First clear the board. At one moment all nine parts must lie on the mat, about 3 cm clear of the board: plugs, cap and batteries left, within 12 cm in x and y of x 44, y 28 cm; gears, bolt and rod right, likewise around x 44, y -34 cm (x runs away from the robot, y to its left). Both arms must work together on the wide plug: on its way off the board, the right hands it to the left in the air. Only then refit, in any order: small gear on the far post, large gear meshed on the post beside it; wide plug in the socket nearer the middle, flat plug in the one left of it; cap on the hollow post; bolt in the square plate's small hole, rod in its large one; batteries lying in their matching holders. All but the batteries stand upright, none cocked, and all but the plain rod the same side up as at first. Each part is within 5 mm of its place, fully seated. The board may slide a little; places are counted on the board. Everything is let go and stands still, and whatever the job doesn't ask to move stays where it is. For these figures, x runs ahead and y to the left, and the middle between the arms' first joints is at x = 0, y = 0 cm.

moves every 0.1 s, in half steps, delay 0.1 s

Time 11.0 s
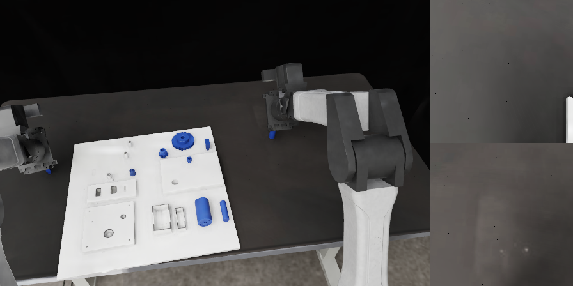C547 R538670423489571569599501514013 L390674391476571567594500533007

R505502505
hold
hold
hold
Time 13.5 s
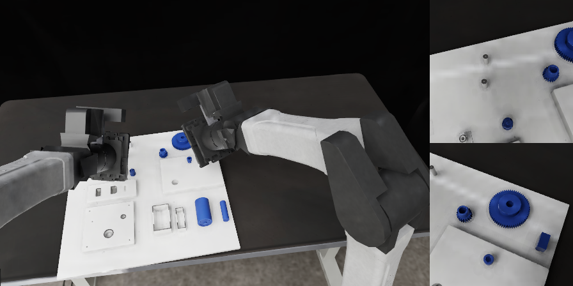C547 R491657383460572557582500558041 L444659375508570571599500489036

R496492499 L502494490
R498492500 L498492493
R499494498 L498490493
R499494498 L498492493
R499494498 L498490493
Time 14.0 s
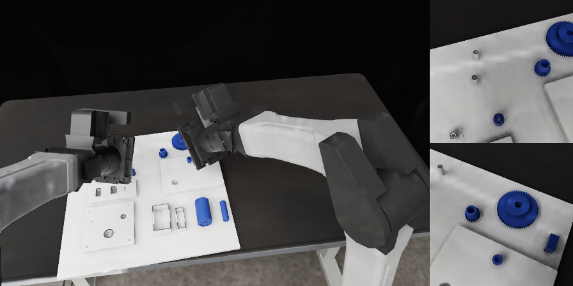C547 R490657383459572557581500559041 L446660374509571570599500487036

R498492500 L499490496
R496490499 L500490498
R496490499 L502492500
R498490500
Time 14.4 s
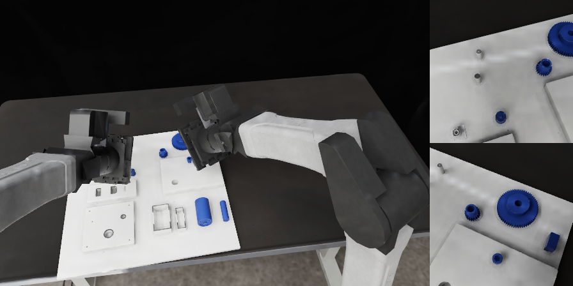C547 R490657382459572557581500558041 L445659373508571570599501488036

R498490500
R498492500
R498492500
R498492500
R498494500
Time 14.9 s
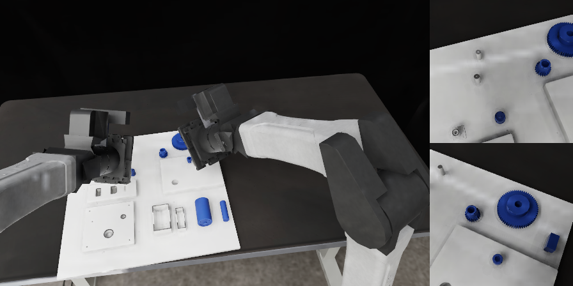C547 R490656383459571557581500558041 L445659373508571570599501488036

hold
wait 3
R487498519502500500500 L500498525
R472496536503500503500 L502496548504500499500
R456506559 L502506575
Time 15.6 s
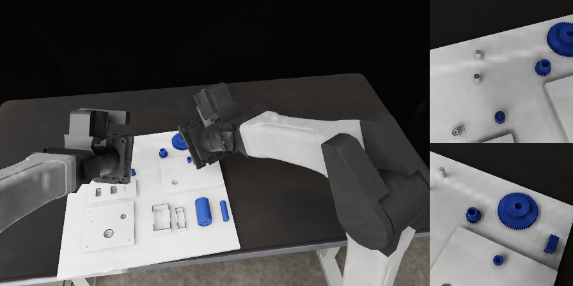C547 R490655383458571557581501558041 L446659373508571570599501488036

R447522571 L502518591
R454538560 L499520584
R470556536 L498528564504500499500
R485560519495500495500 L499530543
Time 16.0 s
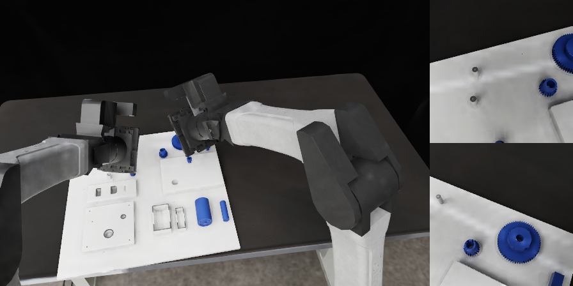C547 R483656392457568559581501558041 L447663383508572569599501488036

R490556514 L497532534
R491554512 L496532532504500499500
R491550510 L496532526
R494542507 L495526521
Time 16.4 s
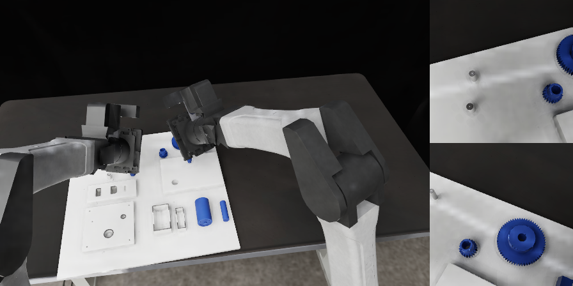C547 R482662394458569558581501558041 L447667385508572569599501488036

R497544503 L495522519
R500548500495500495500 L494522517
R501556496493500494500 L494528515
R503560495491500494500 L493534511
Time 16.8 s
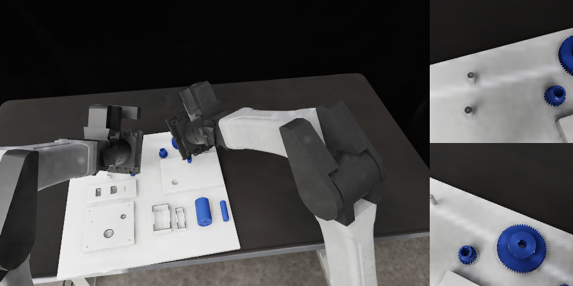C547 R481662395457568560581501558041 L447669387508571570599501488036

R504562493491500494500 L494536509
R503554495493500494500 L494530509
R503546495493500494500 L493522511
R501540496495500495500 L493516511
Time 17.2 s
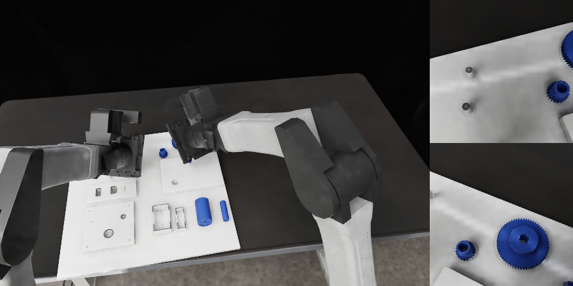C547 R481666395457569559581501558041 L447671386508572569599501488036

R501538496495500495500 L493514511
R503538497495500495500 L494516509
R503538495493500494500 L494516507
R504536493493500494500 L495510503
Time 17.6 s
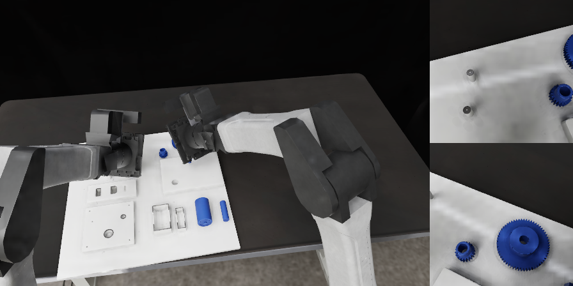C547 R481667395457569559581501558041 L447673387508571570599501489036

R503524495495500495500 L498504501
R503508497
hold
hold
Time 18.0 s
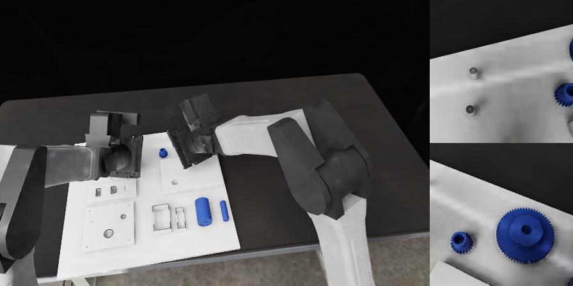C547 R481671395458571557581501558041 L446674388507571570599501489036

hold
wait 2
R500498500500500500460 L500500500500500500464
R500496500500500500460 L500500500500500500464
R500496502502500500474 L500500500500500500478
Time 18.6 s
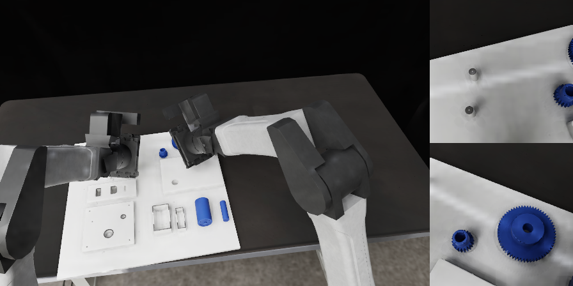C547 R481671394459571557581501558018 L446674388508571570599500489016

R500496502502500500491 L500500500500500500491
R500496502502500500491 L500500500500500500491
R500496502502500500491 L500500500500500500491
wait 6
R496462507505500503491 L500460508504500499491
R491426512509500506491 L502418515511500499491
R493396511509500506491 L492384516511498499491
R496370509509500506491 L481352518511498499491
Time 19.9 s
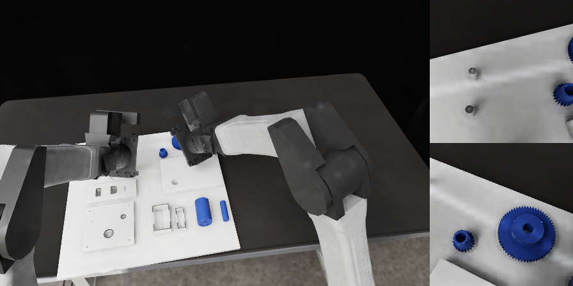C547 R481669394459571557581501558009 L446672388508571570599500489010

R525392498507506506491 L454378519510492501491
R558432484501512502491 L431426513504486501491
R586478468495518497491 L418480500494482500491
R604512464489522493491 L415510495487480501491
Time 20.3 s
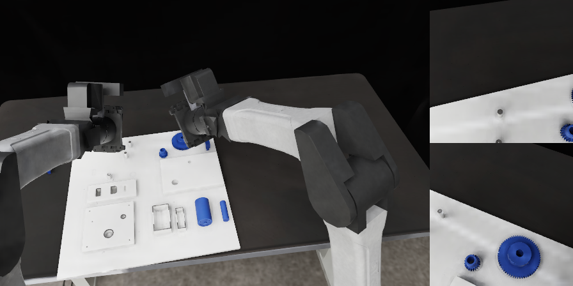C547 R483652394456565562582501558009 L438655393504565576600500494010

R609524468489524495491 L419512502490482499491
R602516472492524498491 L422508513492484500491
R597500477498524501491 L420502515494484499491
R589490481503524503491 L417496516498482500491
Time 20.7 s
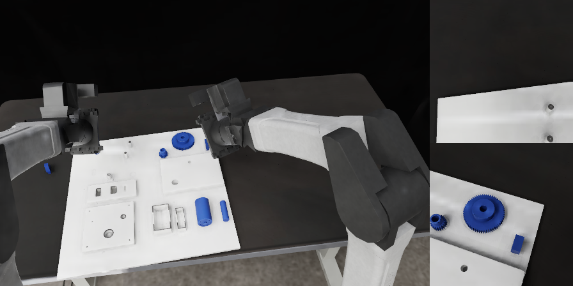C547 R499657388466571562587500549009 L424658393496569572600500506010

R586486485505522505491 L419492517498484500491
R586488487505524505491 L421492517498484500491
R587488489505524505491 L421492519498484500491
R585490489505522505491 L421494517498484500491
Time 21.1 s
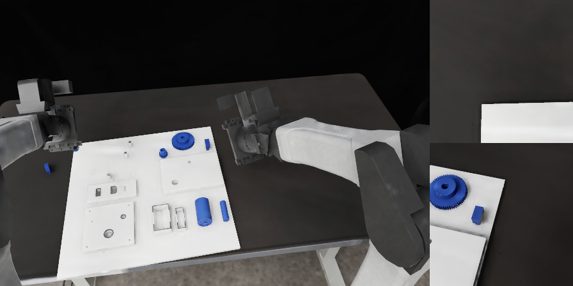C547 R514657384473571565592500539009 L410658396488569571599500516010

R586492487505522505491 L422496515498482500491
R584492484505522503491 L420496515498482500491
R583494484505520503491 L422496515498482500491
R583498484503520503491 L422506515498480500491
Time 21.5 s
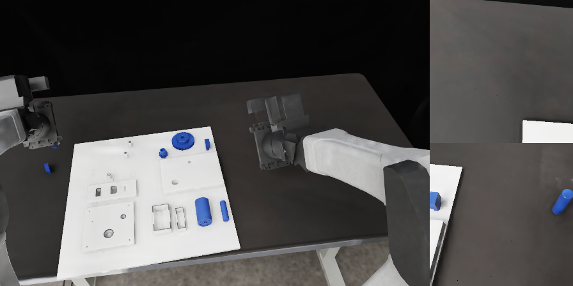C547 R528657381481570568596500527009 L396658398481569570597500526010

R584504484503522503491 L422516513496480499491
R580508485503520503491 L429524513496480499491
R554528489503512503491 L451542504494484499491
R530538495 L474548497495490497491
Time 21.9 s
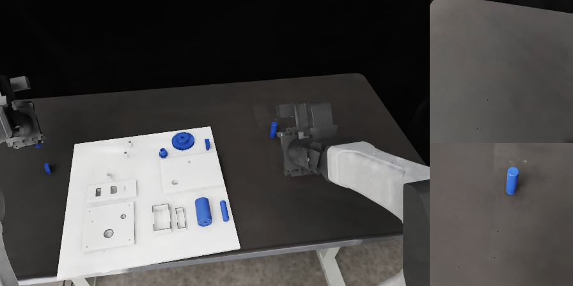C547 R542658377490570570599499514009 L384662401476569568594500533010

R512544501501498502491 L488546497497494497491
R504540507 L494542500
R501532513 L498536501
R501528511 L498532501
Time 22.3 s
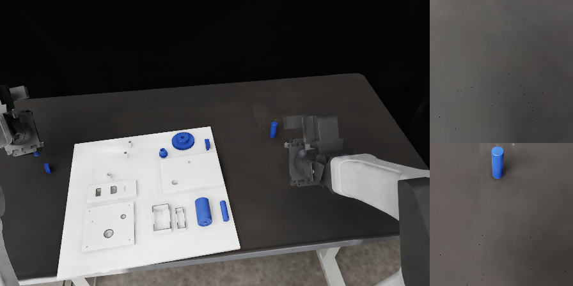C547 R545665376492571570599499513009 L382669400475571566594501535010

R500524508501498504491 L497524503
R498522508 L497518505
R499524506 L497516505
R499526504 L497518503
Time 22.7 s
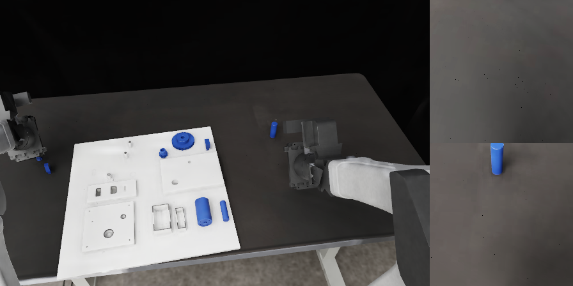C547 R546668376491571570599499513009 L382672400475571566594501535010

R500526502 L498520501
R500522502 L498520501
R499514504 L498516501
R499510504 L498510501
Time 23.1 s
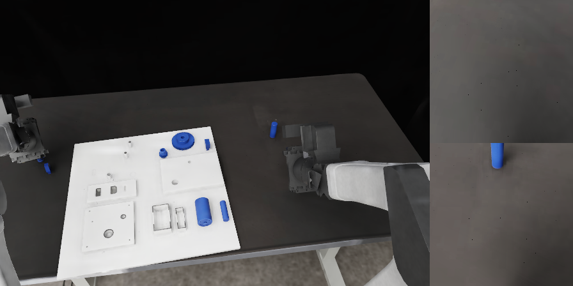C547 R546671376491571570599499513009 L382674400475571566594501535010

R499508504 L498506501
R500508502 L498506500
R500510500 L498506500
R500510500 L500506498
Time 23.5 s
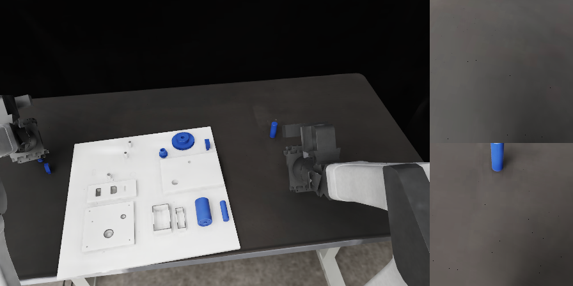C547 R546671377491570571599499513009 L382674400475570566594500535010

R500510498 L499504498
R499506498
hold
hold
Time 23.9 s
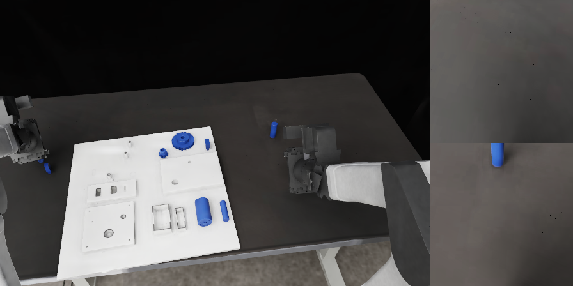C547 R546672376490571570599501513009 L382675400475570566593500536010

hold
hold
hold
L500502498498498501528
L500502500498500500528
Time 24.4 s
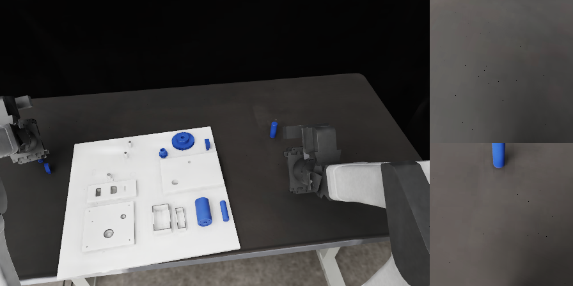C547 R545672376490570570599501514009 L381675400474570566593500536011

L500502500498500500525
hold
hold
L502496500
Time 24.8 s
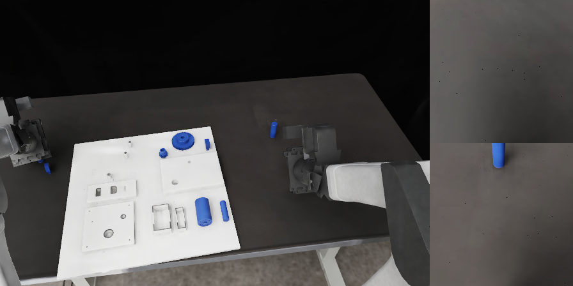C547 R545672376490570570599501514009 L381676400474571565593500537037

L502494500
L501494502
L501494502
L501492504
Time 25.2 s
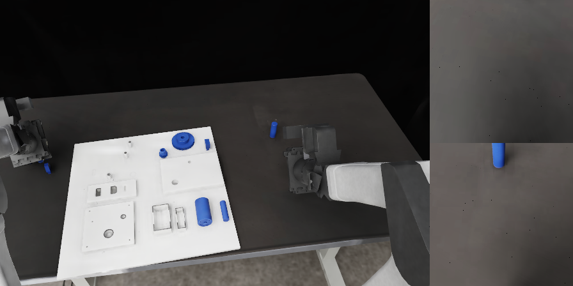C547 R545672376490570570599501514009 L381676399474572565593500537037

L505458497506500501500
L509424490510502502500
L532400471512512503500
L554378458514524502500
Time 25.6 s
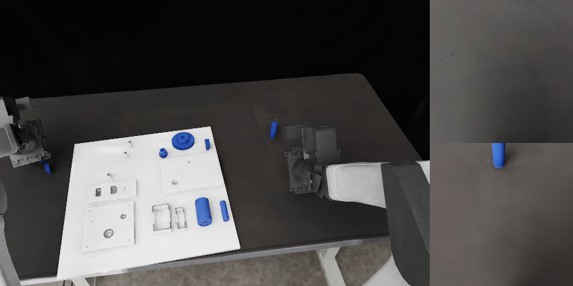C547 R545672376490570570599501514009 L382674398474572564593500537037

L594390456519548499500
L625416462519570497500
L644450462517586496500
L652466470517594496500
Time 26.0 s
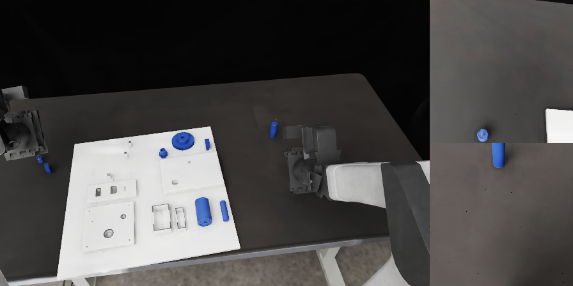C547 R545672376490570570599501514009 L392659391488567573598496519037

L653464473522600495500
L652454470526600496500
L654444469528602495500
L657440466530602495500
